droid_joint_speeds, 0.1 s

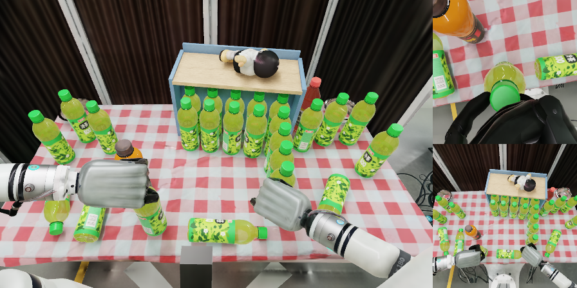R joints 30 -71 -7 -121 -87 56 -91, 277 -144 130, 18 -5 -98, 34 94 2, 46, tips -36 93 116, -53 129 134, -44 85 76, -55 85 59, -71 83 44. L joints -37 -44 -1 -115 136 58 41, 247 158 232, 22 -3 -98, -13 -99 0, 29, tips 27 97 111, 49 122 134, 51 84 90, 60 82 69, 72 87 49. Camera -20 -15 704, 64 3 -76, 5 -100 0

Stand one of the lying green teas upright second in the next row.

[-0.47, 0.03, -0.29, 0.70, -0.65, 0.45, 0.67, 0.50, 0.000, 0.000, 0.000, 0.000, 0.000, 0.000, 0.000, 0.000, 0.000, 0.000, 0.000, 0.000, 0.000, 0.000, 0.000, 0.00, 0.00, 0.00, 0.00, 0.00, 0.00, 0.00, 1.00, 0.000, 0.000, 0.000, 0.000, 0.000, 0.000, 0.000, 0.000, 0.000, 0.000, 0.000, 0.000, 0.000, 0.000, 0.000]
